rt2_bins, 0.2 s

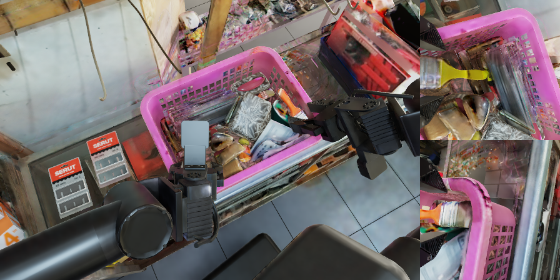R 325 -341 150, 59 -7 -81, 1 100 -8, 57. L 362 -45 152, 42 -26 -87, -57 -82 -3, 66. Camera 179 48 840, 30 -21 -93, -58 -82 0

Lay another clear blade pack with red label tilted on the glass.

0 129 129 127 128 128 128 117 128 128 127 128 128 128 91
